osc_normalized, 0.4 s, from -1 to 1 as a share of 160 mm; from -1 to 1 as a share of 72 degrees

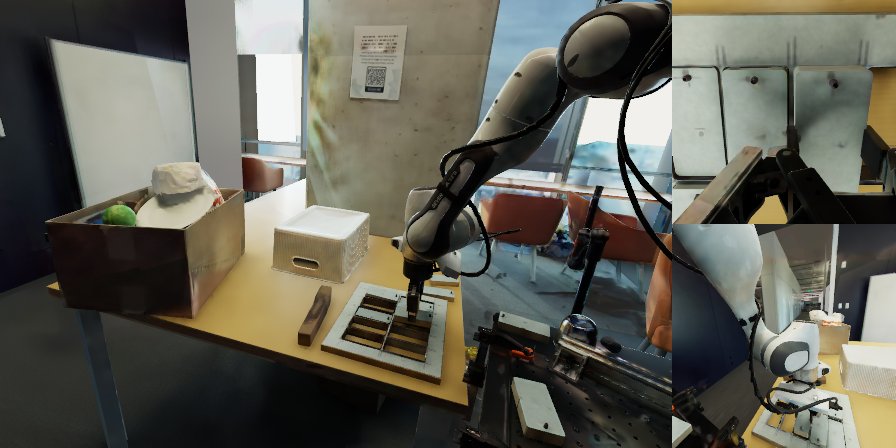R 532 -251 57, -4 -1 -100, -17 98 0, 49. Camera 352 525 559, 46 -83 -32, -86 -50 5

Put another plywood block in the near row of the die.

[0.001, 0.006, 0.002, 0.000, 0.000, 0.000, 0.80]
